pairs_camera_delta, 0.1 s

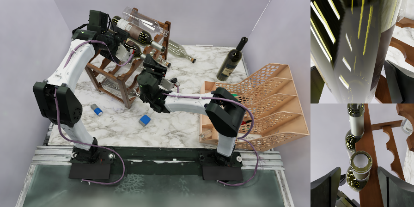R -28 -191 762, 22 -84 49, -16 47 87, 61. L -186 -291 802, 36 -20 91, -43 83 36, 87. Camera 843, 2 -47 -88

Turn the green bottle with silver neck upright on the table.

R: position x=+4 y=-11 z=+10 rotation rx=-0.6 ry=+0.2 rz=-0.8 grip=-42 | L: position x=+6 y=-7 z=+2 rotation rx=+1.1 ry=-0.1 rz=-0.5 grip=-42
